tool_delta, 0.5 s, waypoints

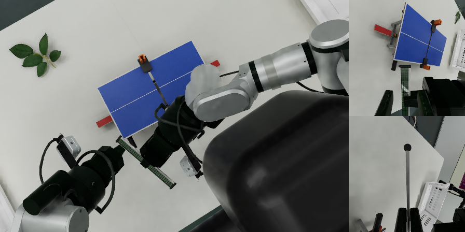R -65 1024 57, -55 63 -54, -36 -77 -53, 3. L -134 976 59, 36 77 52, 55 -63 55, 33. Camera 1167, 0 99 16, 100 0 0

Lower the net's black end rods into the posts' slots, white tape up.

R437442428560499527497 L500500500500500500501
